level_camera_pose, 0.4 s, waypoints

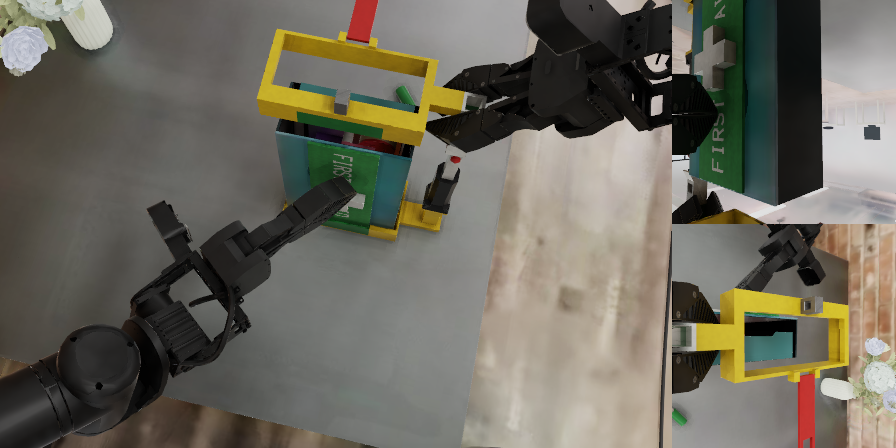R 108 601 312, -65 74 15, 21 0 98, 21. L 6 722 279, 79 9 61, 7 -100 5, 0. Camera 901, 0 95 31, 100 0 0
R527650328435574515521500598021 L501680320579509561507400505000

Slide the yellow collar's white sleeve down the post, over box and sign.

R527654328435574515522500598007
